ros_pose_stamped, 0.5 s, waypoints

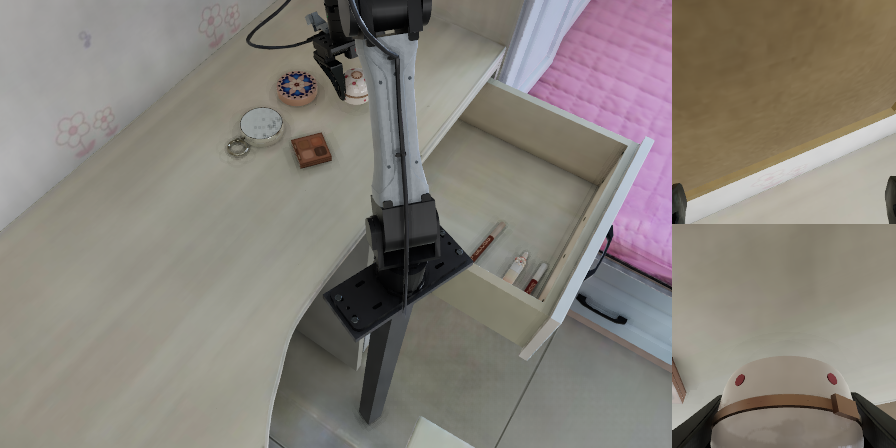R 312 -454 278, -36 4 -93, -10 -99 0, 59. L 278 250 545, 85 0 -53, -1 -100 -1, 98. Camera -240 -36 946, 44 -30 -85, -56 -83 0
right_pose: {position: {x: 0.3122, y: -0.4541, z: 0.2779}, orientation: {x: -0.981, y: 0.051, z: 0.185, w: 0.009}}
right_gripper: {position: 0.0590}
left_pose: {position: {x: 0.2776, y: 0.2505, z: 0.5452}, orientation: {x: -0.875, y: 0.007, z: -0.484, w: 0.003}}
left_gripper: {position: 0.0982}

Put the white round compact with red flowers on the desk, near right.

right_pose: {position: {x: 0.3255, y: -0.4358, z: 0.2370}, orientation: {x: -0.979, y: 0.087, z: 0.183, w: 0.017}}
right_gripper: {position: 0.0176}
left_pose: {position: {x: 0.2776, y: 0.2506, z: 0.5454}, orientation: {x: -0.875, y: 0.007, z: -0.484, w: 0.003}}
